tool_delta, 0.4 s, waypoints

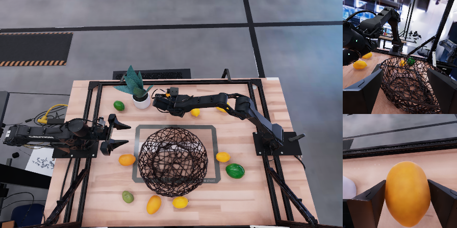R -10 953 547, -12 64 76, 99 16 2, 53. L -192 810 281, 100 -1 -3, -3 -23 -97, 65. Camera 1014, -1 91 42, 100 1 0

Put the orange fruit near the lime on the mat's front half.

R485571424520475464459 L484459573520479468499
